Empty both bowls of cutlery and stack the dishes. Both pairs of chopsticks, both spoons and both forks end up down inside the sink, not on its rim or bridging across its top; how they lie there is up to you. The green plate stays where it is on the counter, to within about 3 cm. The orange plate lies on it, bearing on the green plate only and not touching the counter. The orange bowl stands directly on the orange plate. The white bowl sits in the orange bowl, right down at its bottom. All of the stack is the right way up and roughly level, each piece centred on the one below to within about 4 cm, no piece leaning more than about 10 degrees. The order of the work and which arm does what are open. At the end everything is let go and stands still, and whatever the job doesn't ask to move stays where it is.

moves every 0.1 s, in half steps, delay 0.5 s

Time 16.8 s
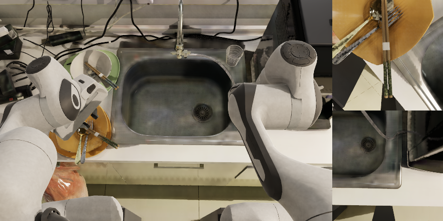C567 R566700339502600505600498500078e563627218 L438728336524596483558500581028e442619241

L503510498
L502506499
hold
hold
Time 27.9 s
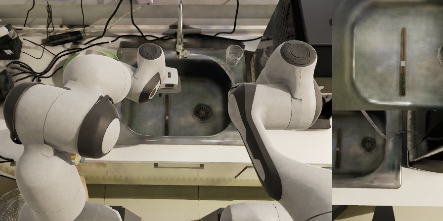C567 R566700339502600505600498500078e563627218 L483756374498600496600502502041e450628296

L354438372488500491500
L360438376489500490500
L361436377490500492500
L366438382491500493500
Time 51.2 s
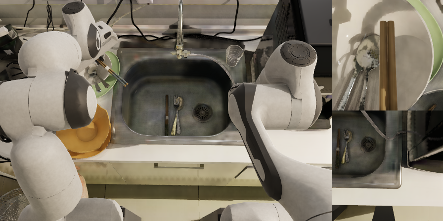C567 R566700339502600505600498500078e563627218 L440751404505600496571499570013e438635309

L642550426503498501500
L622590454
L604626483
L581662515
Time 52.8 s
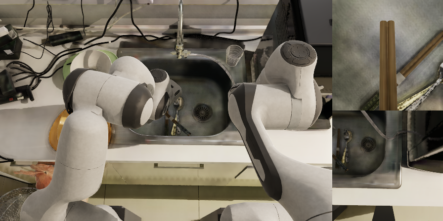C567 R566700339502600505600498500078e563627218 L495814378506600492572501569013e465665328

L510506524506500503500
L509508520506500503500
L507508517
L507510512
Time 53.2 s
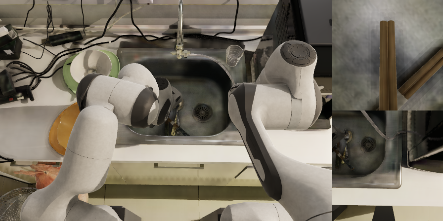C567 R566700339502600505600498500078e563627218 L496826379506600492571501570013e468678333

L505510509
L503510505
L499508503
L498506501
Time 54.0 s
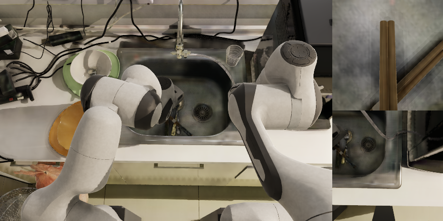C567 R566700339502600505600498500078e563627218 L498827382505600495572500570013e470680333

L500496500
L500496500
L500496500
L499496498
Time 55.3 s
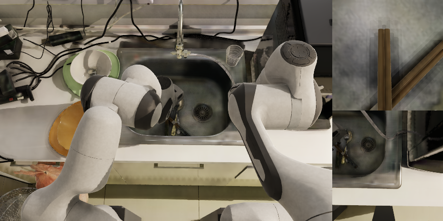C567 R566700339502600505600498500078e563627218 L498824384505600497571498570043e469676331

L448302431493504504500
L443308431491504501500
L435314436492506498500
L427318443491510496500
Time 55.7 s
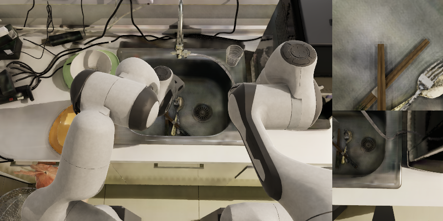C567 R566700339502600505600498500078e563627218 L497801385503600501572497569039e467659324

L409332458489512493500
L397342470488512491500
L379366492487512486500
L370388507486512485500
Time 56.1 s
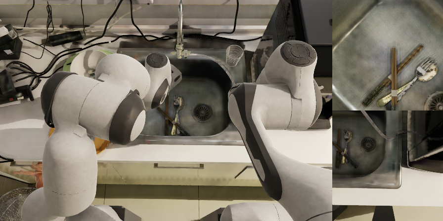C567 R566700339502600505600498500078e563627218 L491772380502600499572499569039e460638308

L364412521485514483500
L366426537484514481500
L370434548483514480500
L374436558483514480500
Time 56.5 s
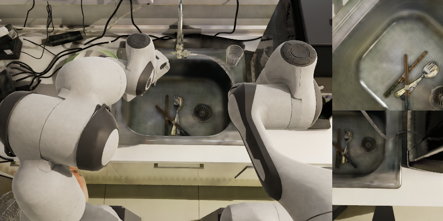C567 R566700339502600505600498500078e563627218 L475748379502600494575502566039e449626293

L380438561485514479500
L386444567485514479500
L416462558488514479500
L444478551489512481500
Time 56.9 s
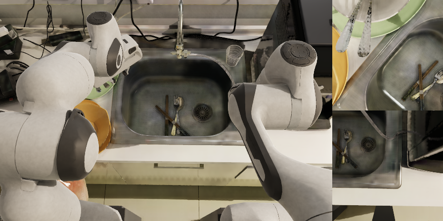C567 R566700339502600505600498500078e563627218 L450734383505599488578504562039e442622287

L484496537493510483500
L511504523495508484500
L525508515497508483500
L527506507498506485500
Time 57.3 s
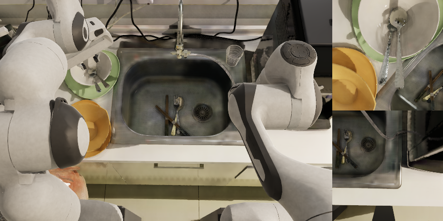C567 R566700339502600505600498500078e563627218 L428723390508598482581504559039e438624290

L526502505498506485500
L526500505498506485500
L522500506499506487500
L515502505499504491500
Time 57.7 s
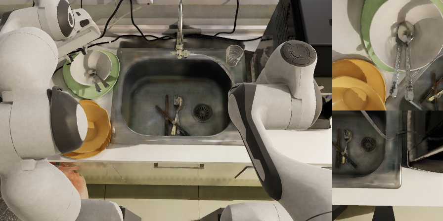C567 R566700339502600505600498500078e563627218 L422722394509597479582505558039e436626295

L508504502
L503502501
hold
hold
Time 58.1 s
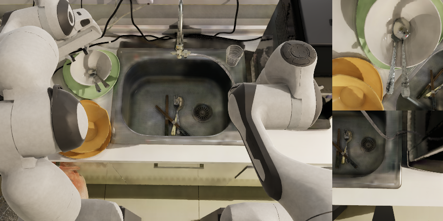C567 R566700339502600505600498500078e563627218 L425722395513597478583501556039e436626296

hold
hold
L498526504
L496554509
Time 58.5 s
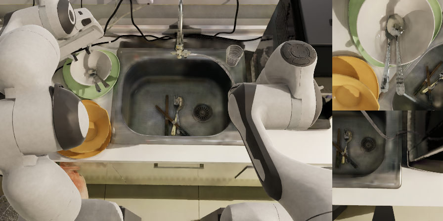C567 R566700339502600505600498500078e563627218 L426723395515596478584500555039e436627297

L495596519501502502500
L493630527
L495650531
L496658533501504502500
L497650530
L499638531
L504606523
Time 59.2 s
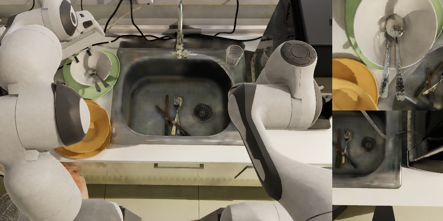C567 R566700339502600505600498500078e563627218 L426731397515596477584500554039e436630302

L506582515
L509556507506502499500
L508540502506502499500
L507530500506500499500
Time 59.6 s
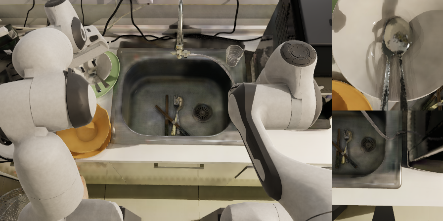C567 R566700339502600505600498500078e563627218 L425755400514596476585501553039e437638313

L506528499
L507526496
L506526494
L506520494
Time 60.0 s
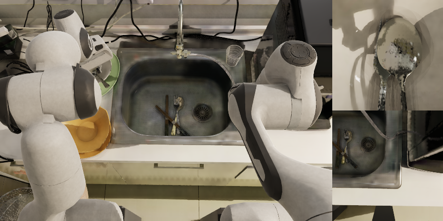C567 R566700339502600505600498500078e563627218 L425767401513596476585502552039e437644320

L504512495
L504506495
L505502497
L505502497
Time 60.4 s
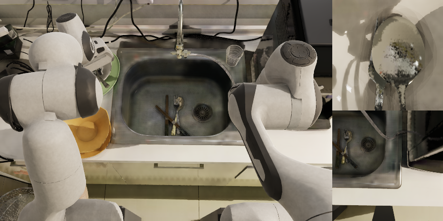C567 R566700339502600505600498500078e563627218 L426770401513596476585501553039e437646321

L505502497
L503502494
L500500493
L499498494
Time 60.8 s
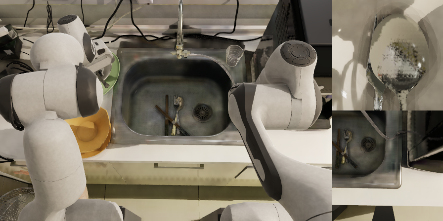C567 R566700339502600505600498500078e563627218 L426771400513596476585502553039e437646322

L500494496
L501492497
L503492498
L503492498
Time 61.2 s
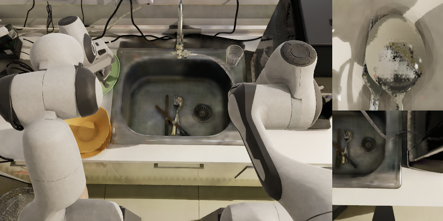C567 R566700339502600505600498500078e563627218 L426772401513597478585500553039e437646322

L501494497
hold
hold
hold
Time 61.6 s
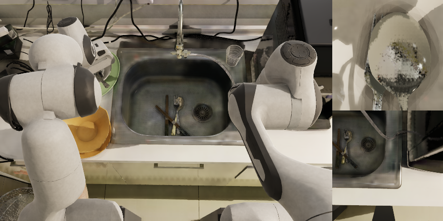C567 R566700339502600505600498500078e563627218 L426772400514597478585500553039e436646321

hold
L498502501500500500495
L499502503500500500495
L499502503500500500491
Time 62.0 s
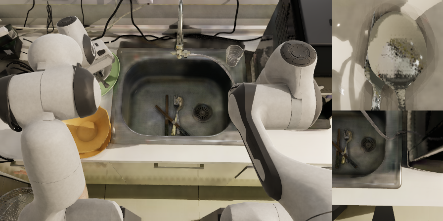C567 R566700339502600505600498500078e563627218 L427771400514597479585500553039e436645321

L499502503500500500491
L499502503500500500491
L499502503500500500493
L499502503500500500491
L499502503500500500495
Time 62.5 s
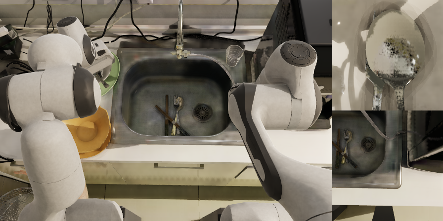C567 R566700339502600505600498500078e563627218 L427771400514597478585500553031e436645321

L499502503500500500495
L499502503500500500495
L499502503500500500495
L499502503500500500506
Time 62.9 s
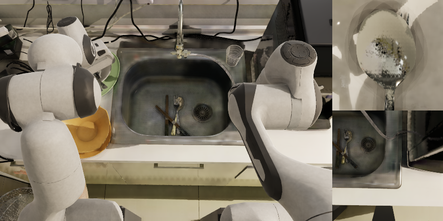C567 R566700339502600505600498500078e563627218 L427771400514597478585500553008e436645321

hold
hold
hold
L498482501
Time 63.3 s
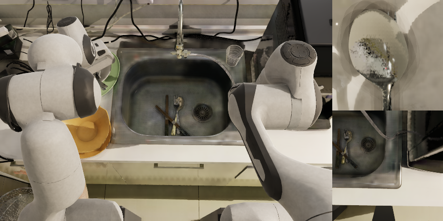C567 R566700339502600505600498500078e563627218 L427771400514597478585499553007e436645321

L499462503
L501448502510502506500
L503436501519502509500
L504436495528504516500
L509440483530506520500
L510452473527506519500
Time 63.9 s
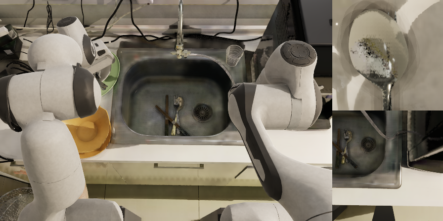C567 R566700339502600505600498500078e563627218 L427771400514597479585499553007e436645320

L508460470523506519500
L504470472514504515500
L501478474506502510500
L500482479502500508500
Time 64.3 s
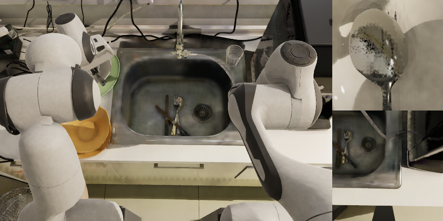C567 R566700339502600505600498500078e563627218 L427764404510599491585496552007e437641317

L498486485501500509500
L498488485500500507500
L499488487500500507500
L501488486500498507500
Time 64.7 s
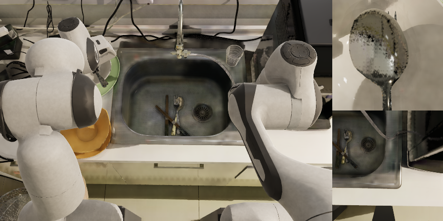C567 R566700339502600505600498500078e563627218 L428761402506600501587495550007e439637312

L503488489
L503492494
L501496497
hold
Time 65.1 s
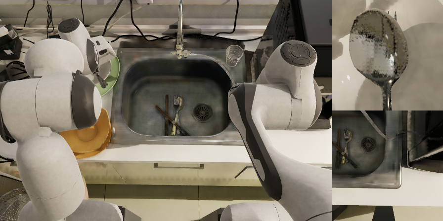C567 R566700339502600505600498500078e563627218 L427761402504600501587496549007e439636311

L497504502
L498506504
L499504503
L500504504
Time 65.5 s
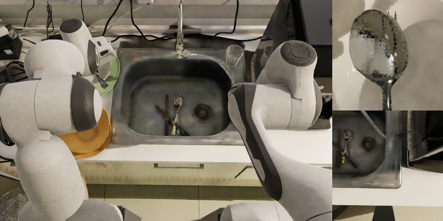C567 R566700339502600505600498500078e563627218 L428759400502600501587498550007e440635309

L500504504
L500504504
L500504504
L500504504
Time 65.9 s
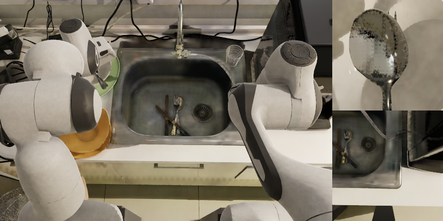C567 R566700339502600505600498500078e563627218 L428759400502600501586498550007e440634309

L513492502511504503500
L525482499521506508500
L574478473525514511500
L622474440522520510500
L657476413512526505500
L670480398504530500500
L663486395499532498500
L657490399498532497500
L649512410496530498500
